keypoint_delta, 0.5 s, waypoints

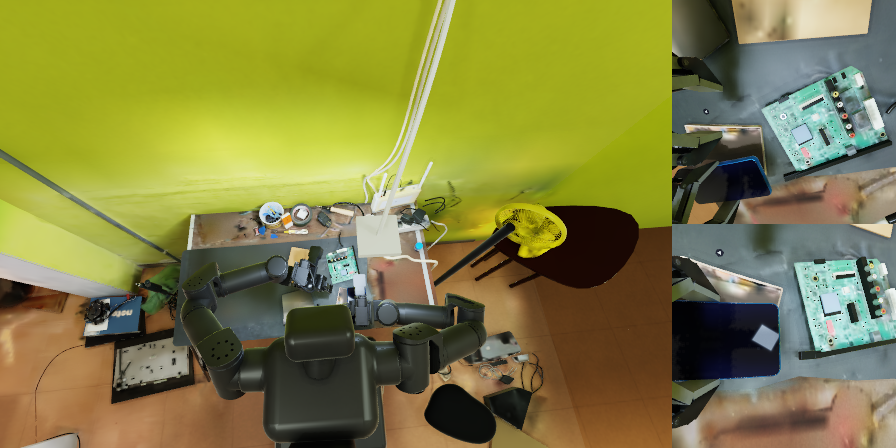R 95 1310 207, -2 97 24, 100 1 4, 78. L -39 1270 265, 37 93 -8, 91 -38 -20, 43. Camera 1352, 1 92 40, 100 -1 0

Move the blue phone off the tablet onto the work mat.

R567510499511500501491499498 L500500500496501501504498499
